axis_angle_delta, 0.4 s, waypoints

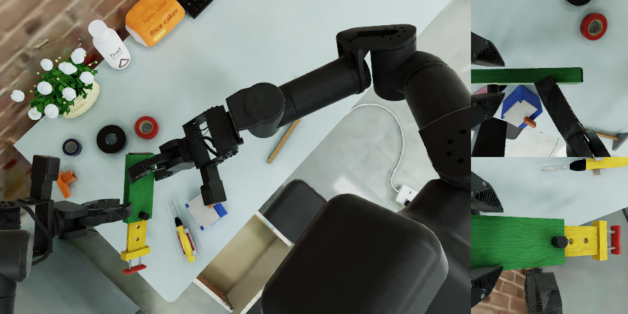R 421 102 160, 35 72 -61, 32 52 79, 70. L 400 175 184, -24 -51 -82, -76 -42 49, 37. Camera 199 22 998, 11 -12 -99, -73 -69 0

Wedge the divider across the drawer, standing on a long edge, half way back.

right position: -0.1 1.1 0.9; rotation: 0.25 -0.88 0.39 4.1; gripper: 3.0
left position: 0.0 0.0 0.0; rotation: 0.65 -0.73 0.23 0.1; gripper: 3.6
